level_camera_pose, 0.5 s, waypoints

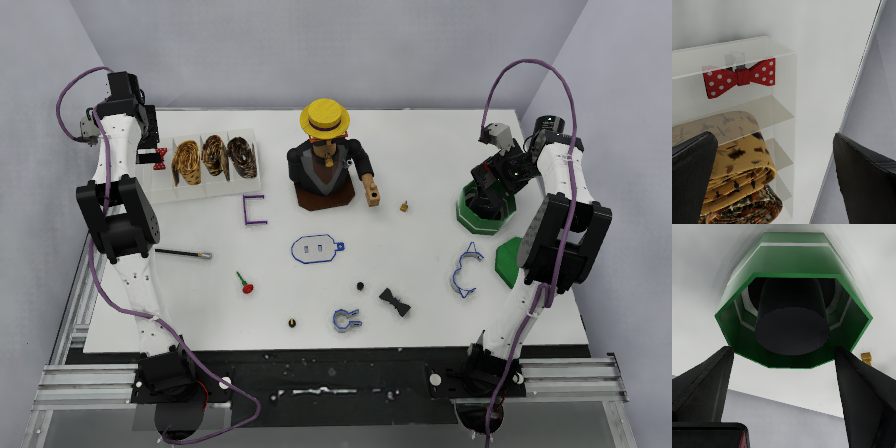R 404 865 603, -32 86 40, -76 2 -65, 92. L -439 852 728, -35 83 43, -15 -51 85, 85. Camera 962, 2 87 50, 100 -3 0
R601716401468586540424502435092 L390713432465583543485449585085

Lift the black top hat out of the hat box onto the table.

R600724400468587539424501435092 L390713432465583543485449585086
